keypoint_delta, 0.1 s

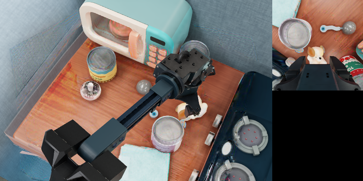R 102 747 336, -1 100 0, -28 -1 96, 50. Camera 826, 0 90 43, 100 0 0

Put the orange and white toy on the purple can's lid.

R514501501505500500494500497
